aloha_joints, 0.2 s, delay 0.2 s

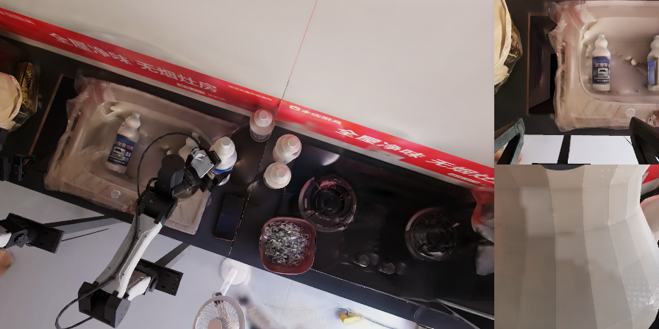R joints -5 91 70 -15 29 11, 443 -354 214, 65 -55 -52, -58 -81 14, 76. L joints -15 78 97 -83 -7 -14, 280 177 295, 45 2 -89, 2 -100 -1, 98. Camera 375 -464 1123, 10 3 -99, 32 -95 0
[-0.259, 1.368, 1.701, -1.454, -0.128, -0.250, 1.00, -0.094, 1.596, 1.220, -0.268, 0.514, 0.188, 0.77]

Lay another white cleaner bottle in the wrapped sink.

[-0.259, 1.368, 1.701, -1.454, -0.128, -0.250, 1.00, 0.128, 1.760, 1.688, -0.856, 0.331, 0.306, 0.61]
